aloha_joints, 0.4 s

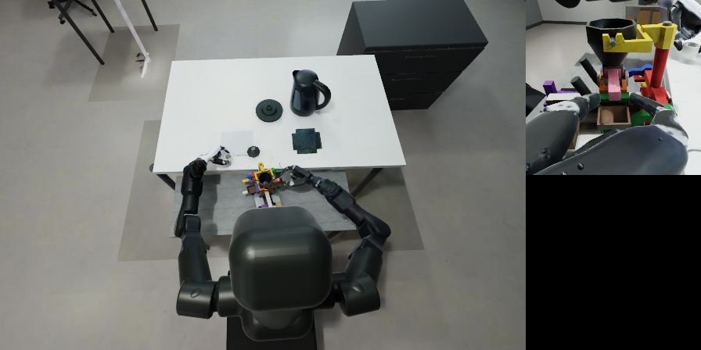R joints -37 -38 47 11 41 3 9, 466 -61 69, -21 94 -25, 98 22 -1, 31, tips -1 99 167, -3 151 182, -10 98 117, -31 99 119, -48 100 120. L joints -48 25 -11 38 29 5 -35, 599 199 34, -6 -62 -78, 100 -8 -1, 35, tips -7 109 159, -6 168 168, 8 110 110, 33 113 109, 41 114 111. Camera 40 24 1092, 40 1 -92, -2 -100 -2
[-0.834, 0.428, -0.187, 0.662, 0.501, 0.081, -0.616, 0.39, -0.007, 0.109, 0.159, -0.006, 0.168, 0.168, 0.008, 0.110, 0.110, 0.033, 0.113, 0.109, 0.041, 0.114, 0.111, -0.645, -0.659, 0.812, 0.185, 0.723, 0.060, 0.159, 0.35, -0.001, 0.099, 0.167, -0.003, 0.151, 0.182, -0.010, 0.098, 0.117, -0.031, 0.099, 0.119, -0.048, 0.100, 0.120]

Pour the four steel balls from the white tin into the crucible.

[-0.833, 0.423, -0.189, 0.670, 0.501, 0.077, -0.612, 0.00, -0.007, 0.108, 0.159, -0.006, 0.168, 0.167, 0.008, 0.110, 0.110, 0.033, 0.113, 0.109, 0.041, 0.114, 0.111, -0.645, -0.659, 0.812, 0.185, 0.723, 0.060, 0.159, 0.40, -0.001, 0.099, 0.167, -0.003, 0.151, 0.182, -0.010, 0.098, 0.117, -0.031, 0.099, 0.119, -0.048, 0.100, 0.120]
